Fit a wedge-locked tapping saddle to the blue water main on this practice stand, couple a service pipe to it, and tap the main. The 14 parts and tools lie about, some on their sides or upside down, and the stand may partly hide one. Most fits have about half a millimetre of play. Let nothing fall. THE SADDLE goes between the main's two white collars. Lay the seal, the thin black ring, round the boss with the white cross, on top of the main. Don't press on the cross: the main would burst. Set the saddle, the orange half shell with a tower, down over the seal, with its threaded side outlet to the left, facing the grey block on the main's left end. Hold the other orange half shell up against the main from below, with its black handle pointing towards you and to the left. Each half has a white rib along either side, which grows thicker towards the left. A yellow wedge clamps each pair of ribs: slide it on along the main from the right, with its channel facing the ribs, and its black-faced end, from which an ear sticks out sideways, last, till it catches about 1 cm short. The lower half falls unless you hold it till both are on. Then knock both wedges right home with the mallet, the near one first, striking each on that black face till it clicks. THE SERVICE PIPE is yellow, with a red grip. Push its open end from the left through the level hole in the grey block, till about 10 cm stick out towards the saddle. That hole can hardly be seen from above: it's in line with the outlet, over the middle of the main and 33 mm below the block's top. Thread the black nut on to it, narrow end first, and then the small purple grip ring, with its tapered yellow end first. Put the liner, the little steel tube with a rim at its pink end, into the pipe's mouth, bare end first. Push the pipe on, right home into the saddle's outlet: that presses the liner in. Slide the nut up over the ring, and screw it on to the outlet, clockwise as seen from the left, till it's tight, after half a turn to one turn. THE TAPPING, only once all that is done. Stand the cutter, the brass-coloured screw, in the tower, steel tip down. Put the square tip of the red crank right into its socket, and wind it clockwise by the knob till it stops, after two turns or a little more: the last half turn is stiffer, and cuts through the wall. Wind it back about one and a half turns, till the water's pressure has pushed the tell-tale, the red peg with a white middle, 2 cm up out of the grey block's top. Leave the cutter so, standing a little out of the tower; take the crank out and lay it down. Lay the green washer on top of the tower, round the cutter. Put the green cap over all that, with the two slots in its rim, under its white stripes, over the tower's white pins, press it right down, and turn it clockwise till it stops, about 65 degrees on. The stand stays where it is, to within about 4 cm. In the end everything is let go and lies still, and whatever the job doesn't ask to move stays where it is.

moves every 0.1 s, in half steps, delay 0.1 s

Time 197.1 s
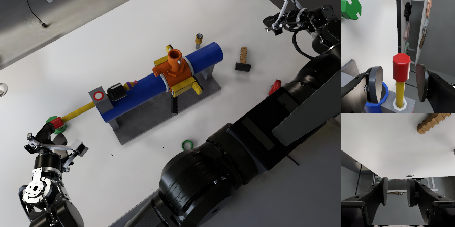C569 R593678414466564569410500456035e621638328 L419660302478537590478408533046e463627216

L493506537503502500500
L499504522
L500500510
L502502501500500500466
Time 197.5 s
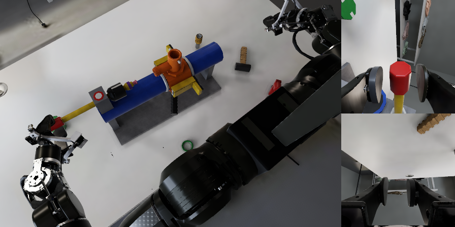C569 R593678414466564569410500456035e621638328 L418660307478536591479408532046e462632220

L503504500498500499466
L503504500498500499479
L503504500498500499488
L503504500498500499487
